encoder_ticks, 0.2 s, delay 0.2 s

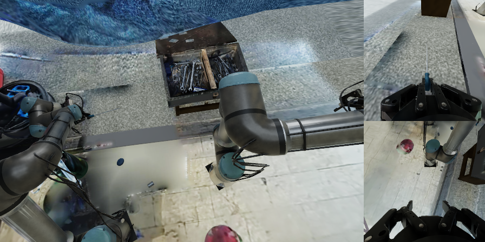R joints -25 -96 79 -64 -94 -24, -63 -709 419, 0 18 -98, 100 -1 0, 87. L joints 83 -52 91 -128 -121 -88, 661 227 22, -7 -52 -85, -99 14 0, 16. Camera -24 -44 1083, 34 -18 -92, -47 -88 0
1761,956,2947,1322,973,1777,87,2993,1458,3080,588,668,1043,16

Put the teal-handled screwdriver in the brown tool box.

1761,956,2947,1322,973,1777,87,2979,1387,3107,624,668,1026,0
